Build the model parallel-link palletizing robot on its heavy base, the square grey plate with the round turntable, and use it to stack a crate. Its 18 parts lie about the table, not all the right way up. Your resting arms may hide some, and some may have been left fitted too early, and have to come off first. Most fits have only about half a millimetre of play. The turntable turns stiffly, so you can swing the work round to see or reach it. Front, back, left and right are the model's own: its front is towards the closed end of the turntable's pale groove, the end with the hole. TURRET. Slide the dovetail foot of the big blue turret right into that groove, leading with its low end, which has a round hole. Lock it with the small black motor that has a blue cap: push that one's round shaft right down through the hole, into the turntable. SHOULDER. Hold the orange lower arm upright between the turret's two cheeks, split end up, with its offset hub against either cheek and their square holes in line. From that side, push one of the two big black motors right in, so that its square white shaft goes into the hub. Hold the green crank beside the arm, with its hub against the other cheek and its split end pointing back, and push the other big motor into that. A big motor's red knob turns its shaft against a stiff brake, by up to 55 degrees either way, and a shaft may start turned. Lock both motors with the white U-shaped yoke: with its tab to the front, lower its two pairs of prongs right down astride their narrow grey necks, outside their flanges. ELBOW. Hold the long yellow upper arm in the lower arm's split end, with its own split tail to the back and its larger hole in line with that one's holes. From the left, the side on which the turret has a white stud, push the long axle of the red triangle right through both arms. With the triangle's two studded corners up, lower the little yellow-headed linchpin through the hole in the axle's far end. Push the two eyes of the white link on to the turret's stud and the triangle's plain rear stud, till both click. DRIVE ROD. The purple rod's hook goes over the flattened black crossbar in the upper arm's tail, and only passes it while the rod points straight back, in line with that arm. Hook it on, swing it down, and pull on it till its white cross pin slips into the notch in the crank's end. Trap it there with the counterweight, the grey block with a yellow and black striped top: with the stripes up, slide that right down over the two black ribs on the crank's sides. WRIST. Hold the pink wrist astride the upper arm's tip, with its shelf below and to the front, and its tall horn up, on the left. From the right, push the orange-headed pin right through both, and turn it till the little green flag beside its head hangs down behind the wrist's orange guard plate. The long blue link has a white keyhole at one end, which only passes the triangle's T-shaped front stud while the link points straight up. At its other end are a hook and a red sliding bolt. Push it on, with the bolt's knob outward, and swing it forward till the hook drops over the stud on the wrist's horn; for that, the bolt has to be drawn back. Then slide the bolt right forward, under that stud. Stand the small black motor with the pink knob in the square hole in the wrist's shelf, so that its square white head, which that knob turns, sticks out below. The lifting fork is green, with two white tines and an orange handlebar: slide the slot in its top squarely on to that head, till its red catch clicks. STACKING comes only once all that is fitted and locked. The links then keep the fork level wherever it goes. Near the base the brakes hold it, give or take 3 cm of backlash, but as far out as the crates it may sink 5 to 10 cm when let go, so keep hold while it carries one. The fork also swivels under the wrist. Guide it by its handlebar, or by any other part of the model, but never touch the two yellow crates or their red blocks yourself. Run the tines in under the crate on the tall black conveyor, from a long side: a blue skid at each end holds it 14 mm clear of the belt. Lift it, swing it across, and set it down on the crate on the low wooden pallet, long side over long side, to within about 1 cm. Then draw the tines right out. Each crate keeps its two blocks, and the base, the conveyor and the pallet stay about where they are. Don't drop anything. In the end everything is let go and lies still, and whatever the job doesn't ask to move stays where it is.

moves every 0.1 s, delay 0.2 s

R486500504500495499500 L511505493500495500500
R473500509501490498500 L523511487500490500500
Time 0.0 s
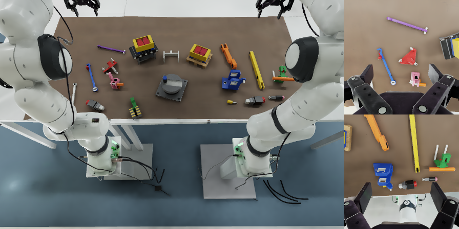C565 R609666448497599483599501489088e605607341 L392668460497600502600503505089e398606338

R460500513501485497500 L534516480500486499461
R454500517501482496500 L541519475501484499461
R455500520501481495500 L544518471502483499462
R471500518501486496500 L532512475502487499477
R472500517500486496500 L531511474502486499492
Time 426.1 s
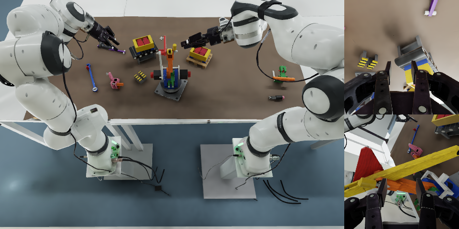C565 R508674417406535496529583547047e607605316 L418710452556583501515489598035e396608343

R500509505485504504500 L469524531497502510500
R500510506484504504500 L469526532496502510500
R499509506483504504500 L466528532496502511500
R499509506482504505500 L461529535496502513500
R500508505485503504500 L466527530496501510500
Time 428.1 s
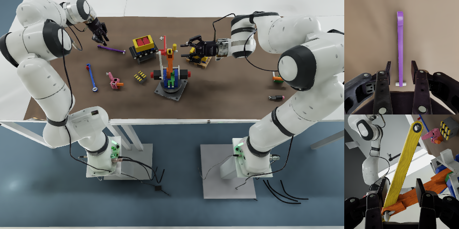C565 R506691425400504498505585448047e598608340 L392730479521598497525497597035e384622369

R491511513483499505500 L501498500
R489507511489499504500 L501497499
R488503509494498503500 L501497498
R486501506496498502500 L500498497
R485501505497498501500 L500498497
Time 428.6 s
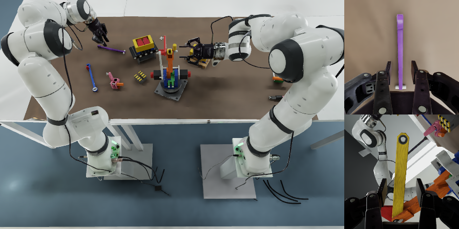C565 R504695428400498499499573431047e595610348 L392732480521598495524499597035e383624371

R485501504497498501500 L500498497
R486502504497499501500 L500498497
R489503504497499501500 L500498497
R491504504 L500498497
R493504504 L500498497
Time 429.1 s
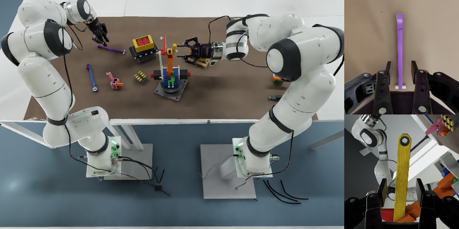C565 R501695428400497498499572431047e594611349 L392732480521598495524499597035e383623371

R494503504 L500498497
R494503504 L500499497
R494502504 L500499497
R494502504 L500500497
R496502503 L500501498
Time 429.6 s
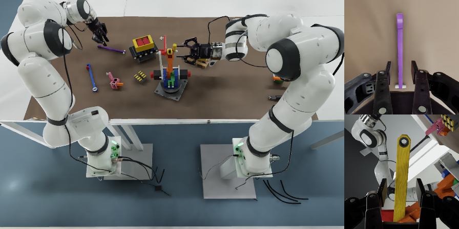C565 R500695428400496498499571430047e593611350 L392731480521598496524499597035e384623371

R498502502
hold
hold
R501497499
R501497499
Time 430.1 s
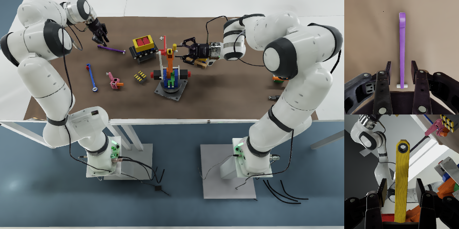C565 R499697430400496498499570429047e592612352 L392731479521598495524500597035e384623370

R501497499
R501497499
R501498499
R502498499
R502498499
R502498499
R502498499
R502498499
R502499499
R501499499
R501499498
R501499498
R501499498
R501499498
R501500498
R501501498
R501501498
R500501498
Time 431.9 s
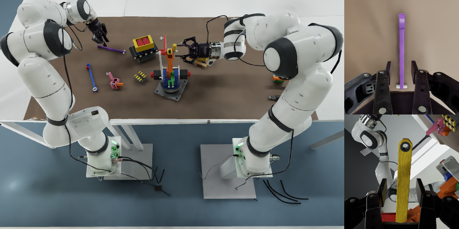C565 R499696430400496498499570429047e592612352 L392731479521598496524499597035e384623370

hold
hold
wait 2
R492502500498501498500 L502510500
R487503501497501496500 L504518500
R485504501496502496500 L505521500
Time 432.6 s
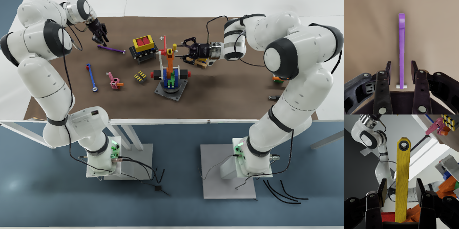C565 R499696429400496498499570429047e592612351 L392731479521598496524499597035e384623370

R482502502497502497500 L506522501
R481501503 L506521502
R481501503 L506519503
R482501504 L506516504
R486501506 L505514504
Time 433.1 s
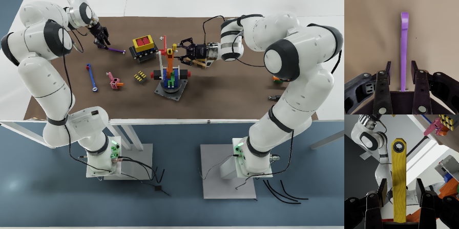C565 R495696428400499499500567426047e592612350 L393737478521598496524499597035e384624371

R490501507 L504513504
R492501508 L503510504
R493502508 L503511503
R493502507 L503512503
R493502507 L503510503
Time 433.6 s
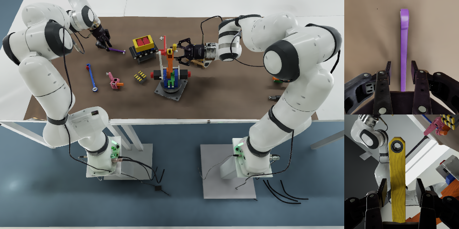C565 R493696428400499499500567426047e591612350 L394741478522598496524499597035e383625373

R494502506 L502508504
R495503505 L501506504
R498504504 L501505504
R499504503 L501505504
R500505503 L501505504
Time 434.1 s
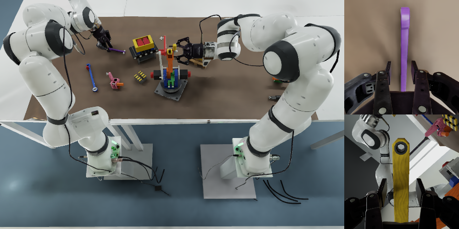C565 R491696429400500499500567426047e591612350 L394742478522598496524499597035e383625373

R500504502 L501504504
R500502501 L500503504
L500501504
L499500504
R500498499 L499499503
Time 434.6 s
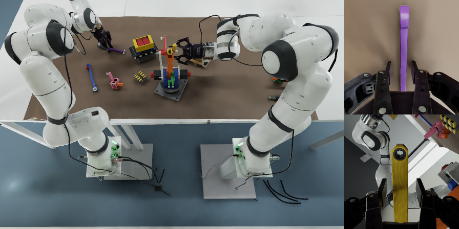C565 R491697430400500500500567426047e590612351 L395744478521598496524499597035e384626374

R501498499 L499499502
R501498499
R501499499
L500500498
L500500498
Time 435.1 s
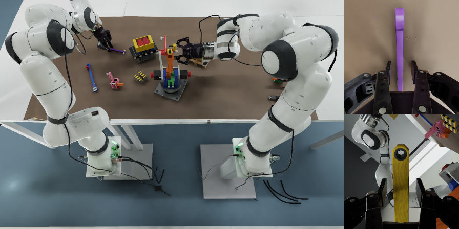C565 R491697430400500500500567426047e590612351 L395743479521598496524499597035e383626374

L500500498
L500499498
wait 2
R501500499501500499460 L500499499500501500465
R501500499501500499460 L500499499500501500465
R501500499500500499460 L500499500500500500466
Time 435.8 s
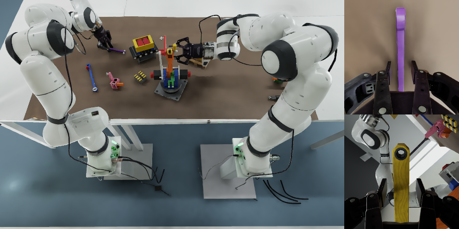C565 R491697430400499499500567426047e590612351 L395744479521598495524499597035e383626374

R501500499500500499471 L500499500500500500480
R501500499500500499477 L500500499500500500490
R501500499500500499477 L500500499500500500490
R501500499500500499477 L500500499500500500490
hold
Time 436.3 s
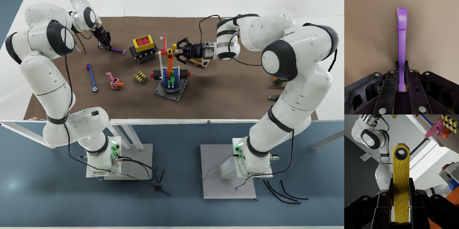C565 R491697430400499500500567426023e590612351 L395743479521598495524499597010e383626374

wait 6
R500500498
R500500498
R500500497
R500500497
R500500497
R500500498
hold
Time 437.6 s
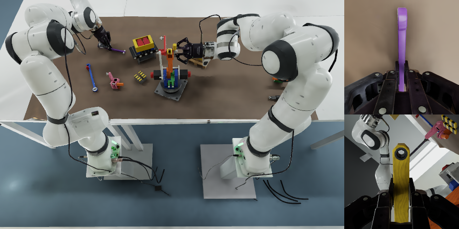C565 R491697430400500500500568426023e590612351 L395743479521598495524499597010e384626374

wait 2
R500496503504499501490 L500485499
R500492506508499501490 L500470499
R499492507509500501490 L500469499
R499490510511500501490 L505459495501503500490
R500489513512500501490 L511455489501505500490
R500487515513500501490 L517451484501507500490
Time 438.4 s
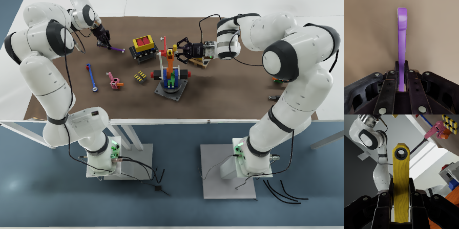C565 R491696429400500499501571429023e591612350 L394739479520598495525500597010e384625373

R500489515511500501490 L516460486501507499490
R500488515511500501490 L519462481501509499490
R500487516512501501490 L521464476501510499490
R501486516514501501490 L525463472501511499490
R501488514512501501490 L522469476501510498490
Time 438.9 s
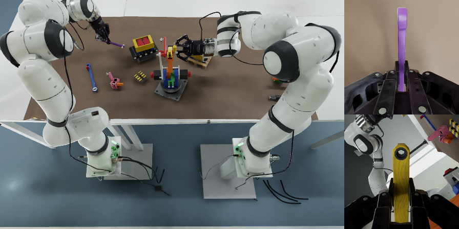C565 R491693431400501499502578438023e591612350 L398725475518598494531501595010e388619366

R501487514512500501490 L524467474502510498490
R501487514512500501490 L525466473502510498490
R501485515513500502490 L527463470501511498490
R501487513511500502490 L523468474501509498490
R501487513511500502490 L524467474501510498490
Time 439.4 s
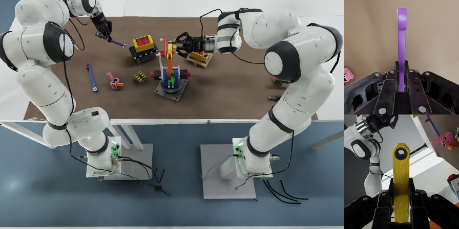C565 R491689434400501499502585448023e591611349 L405714468516598492541501591010e392614358

R501486513512500501490 L525466473501511497490
R501484513513500501490 L527464471501512497490
R501486512511500501490 L524470476501510497490
R501486512512501501490 L524469475502510497490
R501485512512501502490 L525468473501510497490
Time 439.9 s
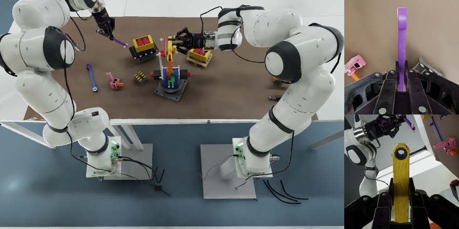C565 R491686436400501499502591458023e592611348 L412702460514599490551502586010e397610350

R501484512513501502490 L528465471501511497490
R501486511511500502490 L524470475501510498490
R501486511511500501490 L525469475501510498490
R501485511512500501490 L526468473501511497490
R501483511513500501490 L528465471501512497490
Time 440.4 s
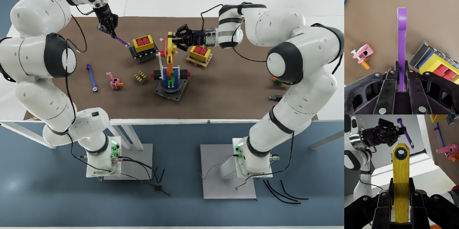C565 R491682437400501499501595469023e592610347 L419691452512599488559503581010e401607341

R501486510511500502490 L524470476501510497490
R501485510512500502490 L525468476501510497490
R501485510512500502490 L526466476501511497490
R501483509513500502490 L529463474500512497490
R501486509511501501490 L525469479500511497490
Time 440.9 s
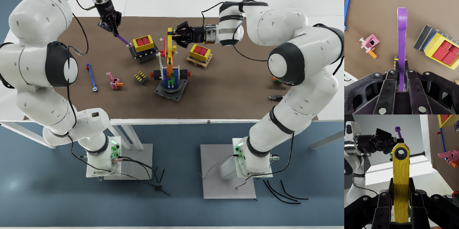C565 R490678438400501499501598481023e593610346 L426681443509599487567503575010e404606334

R502486508511501501490 L527467479500511496490
R501486508510500501490 L528466478500512496490
R501486507511500501490 L530463476500512496490
R500488508509500501490 L526468480500511496490
R501491508507500501490 L527469478500511496490
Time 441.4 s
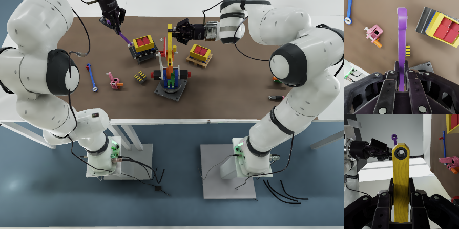C565 R491674439400501499501600492023e594609344 L433670436507599485574504567010e406605328

R500493507505500501490 L529469475500512496490
R500495507503500501490 L532467472500513496490
R500495507503500501490 L528472476500511497490
R500496507503500501490 L531476473500511497490
R501496507 L533480470499512496490
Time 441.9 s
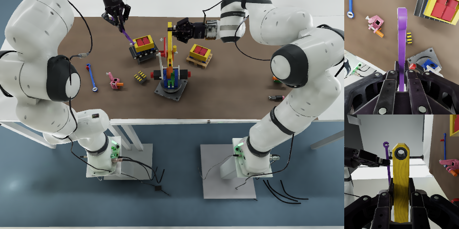C565 R491672439400501499501600497023e594609343 L441660428506599484581505559010e408605324

R501498506 L537482466499513496490
R500499505 L531485472499511496490
R500500504 L532489470500511497490
R500500504 L534492467499512496490
R500501503 L538494463499513496490
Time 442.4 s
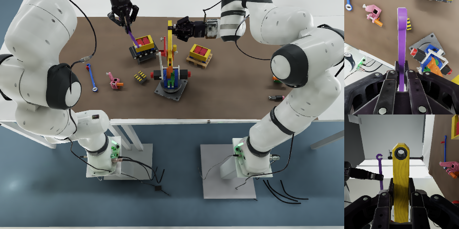C565 R491671440400501499501600500023e594609344 L450654418504598482586505550010e410605320

R499501503 L532496468499511497490
R499501502 L531499467499512497490
L532500465499512497490
L535502461499513496490
L530502467499511497490
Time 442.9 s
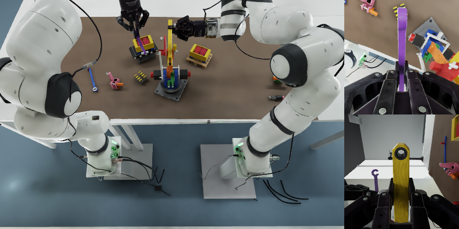C565 R491671441400501499501600500023e594609344 L461652408502598481591506540010e411606315

L530502465499511497490
L531502463499511497490
L535502460498512496490
L529502466498511497490e499502487
L529502466498511497490
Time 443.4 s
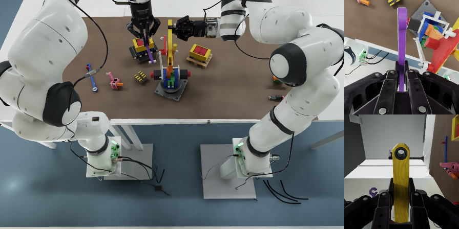C565 R491671441400500499500600499023e594609345 L472652396501598479595506530010e412606312

L531502464498511497490
L535502461498511497490
L530501467498509497490
L531501465498509497490
L532500464497509497490
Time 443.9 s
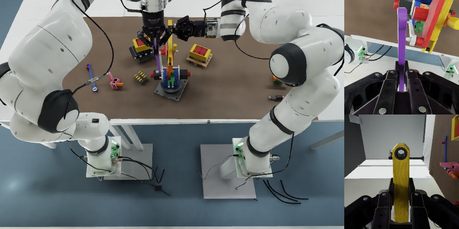C565 R491671441400500499500600499023e594609345 L482653385498598478598506518010e412607309

L535500462497509496490
L529499469498508497490
L526502473498506497490
L524504477498504497490
L523506479498503496490
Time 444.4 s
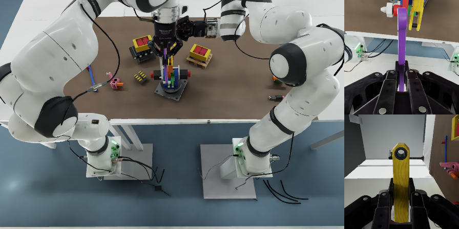C565 R491671441400500499500600499023e594609345 L491654374496597477600506508010e412607308

L521507482498503496490
L517510487498502496490
L513512490498501497490
L511513493499500497490
L511513493499500497490
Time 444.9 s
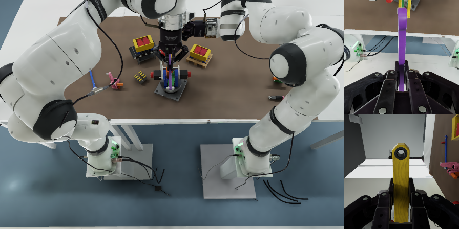C565 R491671440400500499500600499023e594609345 L495656369495597476600506504010e413607307

L511513493499500496490
L511512492499500496490
L510511492499500496490
L509508493499500497490
L508505493500500497490
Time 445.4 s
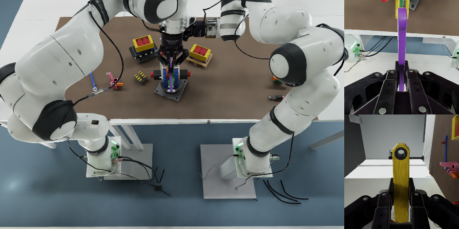C565 R491671440400500499500600499023e594609345 L496660369495597475600506504010e413607307

L508503493500500497490
L509502494500500496490
L509502494500500496490
L509502494500500496490
L506502494
L503501496
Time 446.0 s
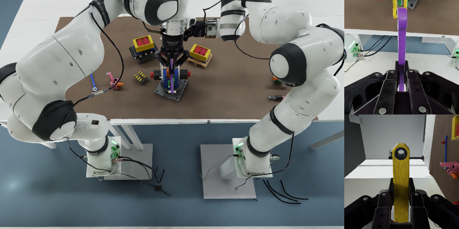C565 R491671440400500499500600499023e594609345 L497661368496597475600505504010e413607306

L501500498
L500500499
hold
hold
L499500502
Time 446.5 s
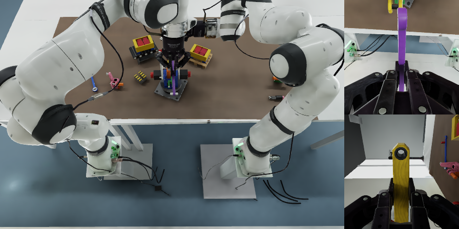C565 R491671441400500499501600499023e594609345 L498662367498597475600503505010e413608304

L499500502
hold
L499499502
L500499502
hold
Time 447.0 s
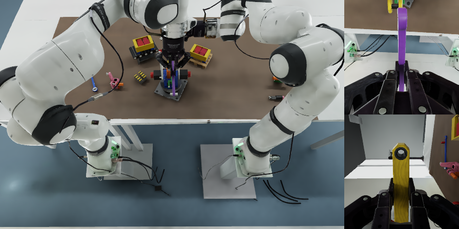C565 R491671441400501499501600499023e594609345 L498662367498597475600503504010e413608304

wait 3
L498501502
L496503503499501500490
L495504503499502499490
L494506503
L494507503498502499490
L495507502
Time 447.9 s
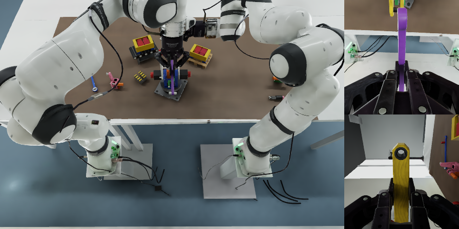C565 R491671441400501499501600499023e594609345 L497662368499597475600502503010e412608304

L495507501
L496507501499501499490
L497507500
L498507500
L499506499
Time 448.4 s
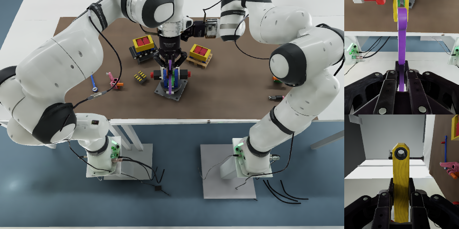C565 R491671441400500499500600499023e594609345 L495664369499596473600501501010e412607304

L500506498
L500504497
L500503497
L500502497
L500502497
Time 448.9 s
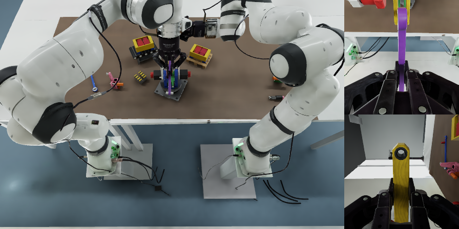C565 R491671441400500499500600499023e594609345 L494666370499596472600501501010e412607304

L500502497
L500501497
L500501497
L500500497
L500500498
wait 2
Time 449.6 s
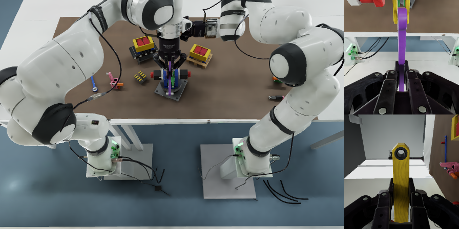C565 R491671441400500499500600499023e594609345 L495666369499596473600501500010e412608304

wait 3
L500500502
L500501503500499499490
L500501503
L499502502
L499502500
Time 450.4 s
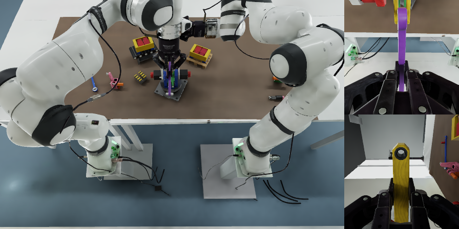C565 R491671440400500499501600499023e594609345 L494666370500596473600501501010e412608303

L499502498
L500502497
L500502497
L501501497
L501501498
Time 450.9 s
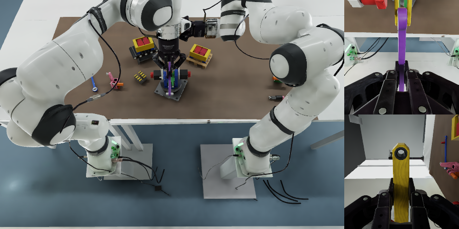C565 R491671440400500499501600499023e594609345 L494667370500596473600500502010e412608303

L501502499
L501502501
L500502501
L500502502
L499502501
